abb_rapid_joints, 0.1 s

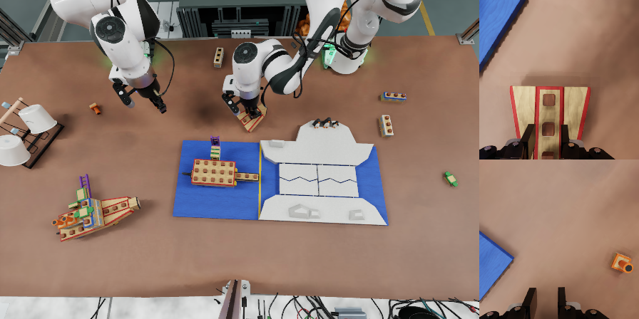R joints 27 -13 7 -149 4 137 84, 347 -286 174, 0 0 -100, -79 -62 0, 25. L joints -44 23 -13 -121 10 139 -8, 313 58 68, -2 5 -100, -83 -55 -1, 29. Camera 826 30 936, -33 -2 -94, 0 100 -2
T_ROB_R: MoveAbsJ [27.4,-13.3,6.7,-149.2,3.8,136.6,83.5], vmax, fine, tool0;
T_ROB_R: g_MoveTo 24.9;
T_ROB_L: MoveAbsJ [-43.9,23.2,-13.1,-120.9,9.9,139.4,-7.6], vmax, fine, tool0;
T_ROB_L: g_MoveTo 28.7;

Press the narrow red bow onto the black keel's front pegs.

T_ROB_R: MoveAbsJ [27.4,-13.3,6.7,-149.3,3.7,136.7,83.7], vmax, fine, tool0;
T_ROB_R: g_MoveTo 25.0;
T_ROB_L: MoveAbsJ [-44.3,24.4,-12.7,-119.7,10.5,139.4,-7.9], vmax, fine, tool0;
T_ROB_L: g_MoveTo 29.3;
